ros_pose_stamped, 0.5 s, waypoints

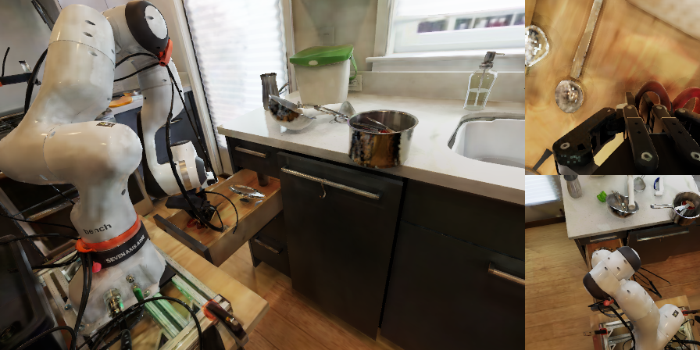R 302 166 -274, -1 -1 -100, -40 92 -1, 10. Camera -87 -569 366, 62 61 -50, 64 -76 -13
pose: {position: {x: 0.3017, y: 0.1664, z: -0.2744}, orientation: {x: 0.204, y: -0.979, z: 0.005, w: 0.005}}
gripper: {position: 0.0098}

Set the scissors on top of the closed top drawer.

pose: {position: {x: 0.3268, y: 0.1612, z: -0.0589}, orientation: {x: 0.151, y: -0.984, z: 0.093, w: 0.015}}
gripper: {position: 0.0005}
